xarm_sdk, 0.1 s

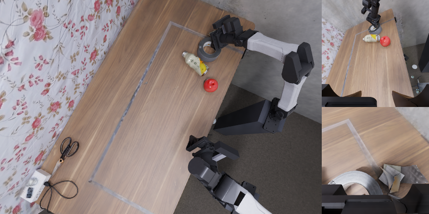R 462 -496 34, 54 -32 -78, -50 -87 1, 51. L 376 83 230, 28 -76 -59, -91 -1 -42, 72. Camera 519 143 987, 8 -16 -98, -91 -43 0
right.set_servo_cartesian([462.4, -496.0, 34.1, 179.4, -39.0, -29.7])
right.set_gripper_position(586)
left.set_servo_cartesian([375.6, 83.4, 229.6, -144.3, -43.8, -116.1])
left.set_gripper_position(827)

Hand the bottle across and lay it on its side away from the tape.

right.set_servo_cartesian([460.5, -495.1, 54.4, 179.7, -38.1, -29.9])
right.set_gripper_position(579)
left.set_servo_cartesian([375.6, 83.3, 229.6, -144.2, -43.9, -116.3])
left.set_gripper_position(829)
